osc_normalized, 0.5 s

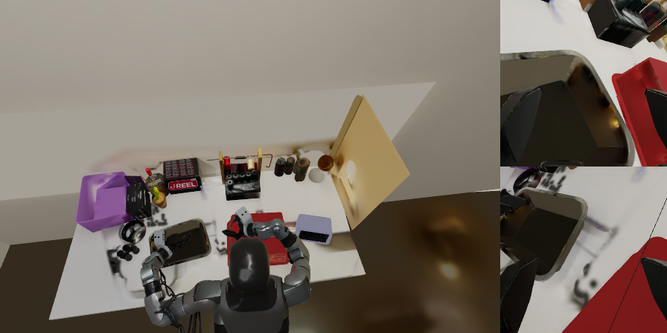R 274 76 154, 33 76 -56, 69 -60 -40, 82. L 251 285 116, 77 -51 -37, -24 -78 57, 82. Camera -113 28 1227, 54 -3 -84, -3 -100 2

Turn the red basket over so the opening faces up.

[0.044, -0.128, 0.019, 0.019, -0.019, -0.117, -1.00, 0.057, -0.145, -0.008, -0.011, 0.019, -0.024, -1.00]
